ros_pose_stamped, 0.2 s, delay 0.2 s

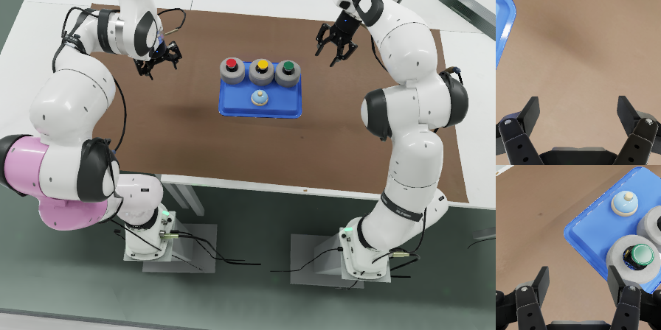R 551 -193 198, -44 37 -82, 65 76 -1, 64. L 434 357 212, 0 0 -100, -56 83 0, 84. Camera -214 19 1117, 35 2 -94, 9 -100 1
right_pose: {position: {x: 0.5513, y: -0.1932, z: 0.1976}, orientation: {x: -0.335, y: -0.893, z: -0.099, w: 0.285}}
right_gripper: {position: 0.0644}
left_pose: {position: {x: 0.4341, y: 0.3570, z: 0.2122}, orientation: {x: -0.290, y: 0.957, z: 0.000, w: 0.001}}
left_gripper: {position: 0.0844}

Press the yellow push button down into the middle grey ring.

finished: true
